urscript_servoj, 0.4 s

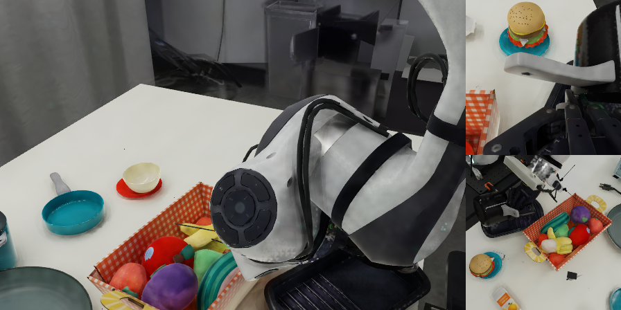R joints 4 17 -5 -145 -67 127 -25, 370 -166 93, -14 -75 -64, -99 13 6, 6. Camera 298 379 556, 35 -78 -52, -91 -40 0
servoj([0.0644, 0.2911, -0.0933, -2.5352, -1.1749, 2.2205, -0.4397])
rq_move(239)

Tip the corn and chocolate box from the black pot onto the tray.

servoj([0.0827, 0.3222, -0.0826, -2.5065, -1.1721, 2.2000, -0.3947])
rq_move(255)
